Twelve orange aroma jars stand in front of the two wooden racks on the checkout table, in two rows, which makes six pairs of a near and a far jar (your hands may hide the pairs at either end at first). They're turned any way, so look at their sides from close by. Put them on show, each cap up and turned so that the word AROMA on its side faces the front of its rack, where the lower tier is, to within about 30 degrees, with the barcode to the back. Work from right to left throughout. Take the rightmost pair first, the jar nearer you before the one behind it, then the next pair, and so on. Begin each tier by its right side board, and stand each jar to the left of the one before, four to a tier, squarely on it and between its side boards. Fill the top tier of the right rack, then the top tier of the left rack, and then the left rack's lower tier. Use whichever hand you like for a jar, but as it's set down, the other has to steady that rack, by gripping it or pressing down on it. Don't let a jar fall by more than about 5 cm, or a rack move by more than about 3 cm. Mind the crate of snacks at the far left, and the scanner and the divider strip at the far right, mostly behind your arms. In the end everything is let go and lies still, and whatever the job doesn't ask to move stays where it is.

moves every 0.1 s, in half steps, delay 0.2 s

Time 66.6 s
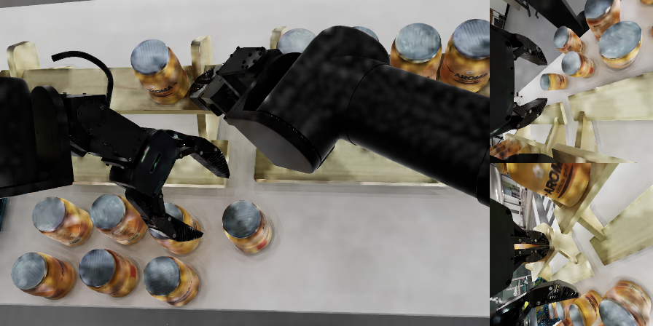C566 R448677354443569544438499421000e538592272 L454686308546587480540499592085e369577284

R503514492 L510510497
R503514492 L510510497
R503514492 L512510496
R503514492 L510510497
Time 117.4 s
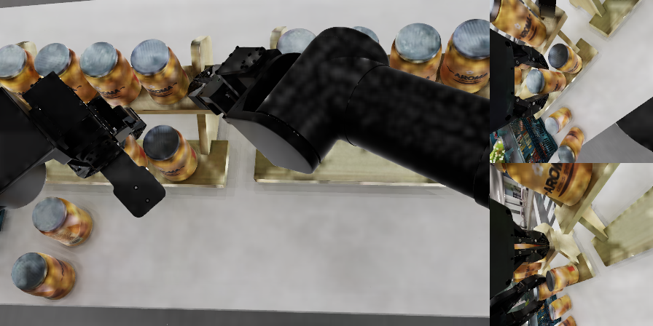C566 R448677355442568545438499421000e537592272 L414683335477594525425500433064e363607264

R506522485 L501516504
R506522485 L502516502
R506520487 L502516500
R506520487 L500514500
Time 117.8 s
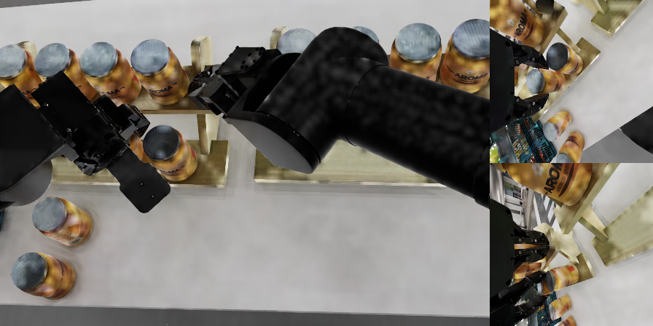C566 R448677355442568545438499421000e537592272 L414686336477594525426500433064e364607264

R506522485 L500514502
R506522485 L502508502
R506520487
R506520487
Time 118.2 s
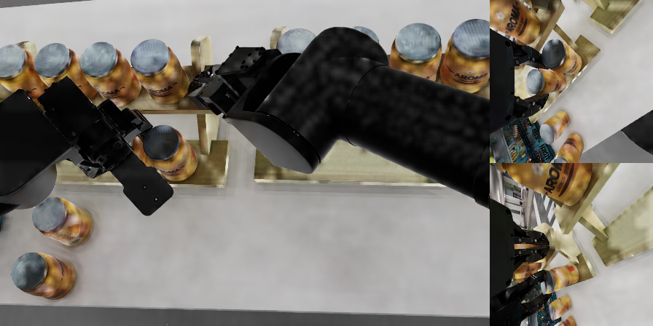C566 R448677355442568545438499421000e537592272 L414689336477594526426500433064e365608264

R506522485
R506522485
R506520487
R506520487
R506522485
R506522485 L500502500500500500514
R506520487 L500502500500500500510
R506520487 L500502498500500500507
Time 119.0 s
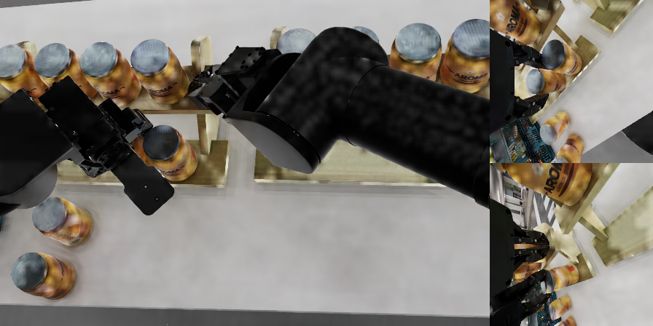C566 R448677355442568545438499421000e537592272 L414689336477594526425500433064e365608264

R506522485 L502500498
R506522485
R506520487
R506520487
